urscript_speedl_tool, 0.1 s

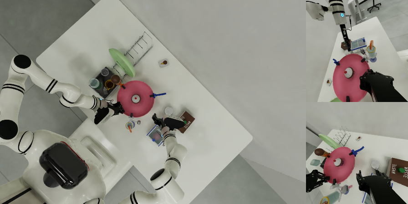R 59 1241 8, -14 86 49, 93 29 -24, 66. L -146 1233 42, 56 82 -15, -68 36 -64, 4. Camera 1354, 1 100 7, 100 -1 0

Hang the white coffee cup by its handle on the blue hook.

speedl(in_tool([0.014, 0.091, 0.048, -0.27, 0.04, -0.55]), a=5) # right
rq_move(3) # right
speedl(in_tool([0.000, 0.000, 0.000, 0.00, 0.00, 0.00]), a=5) # left
rq_move(255) # left
